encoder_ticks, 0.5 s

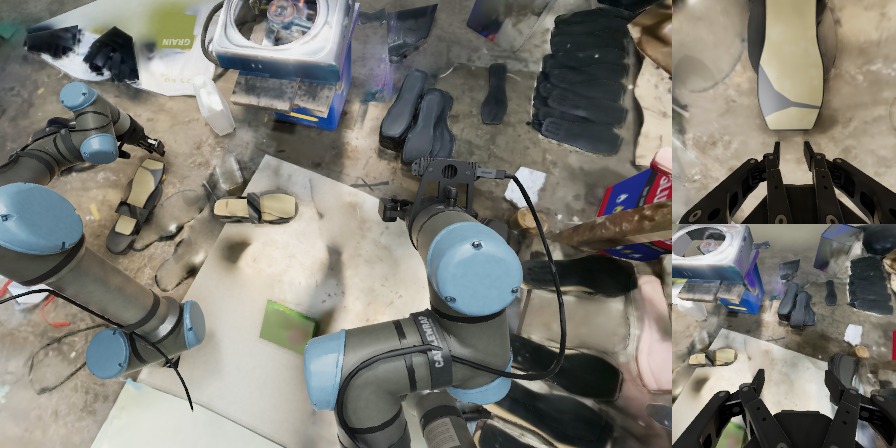R joints -72 -53 -112 -78 82 16, 372 -365 420, 50 0 -87, -1 -100 0, 88. L joints -63 -117 -102 -50 88 217, 601 451 31, 1 0 -100, 18 98 0, 39. Camera 189 -261 980, 22 8 -97, 11 -99 -5
1227,1441,779,1165,2984,2229,88,1327,714,893,1474,3054,4518,39

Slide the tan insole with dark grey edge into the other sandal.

1227,1441,779,1165,2984,2229,88,1352,746,822,1511,3055,4543,38
